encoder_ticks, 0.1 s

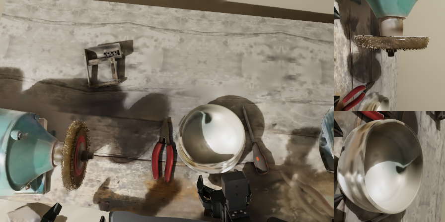R joints 27 -21 17 -151 -50 65 -51, 309 -113 31, 71 11 -69, 14 -99 -1, 84. L joints 78 19 10 -150 18 1 -5, 239 212 104, 91 -29 -29, -28 -96 9, 103. Camera 232 20 883, 29 -1 -96, -2 -100 0
2354,1806,2241,333,1484,2783,1467,84,2933,2266,2166,336,2256,2058,1988,103

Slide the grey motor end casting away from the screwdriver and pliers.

2342,1796,2260,364,1505,2756,1484,83,2962,2289,2201,315,2308,2075,1947,97
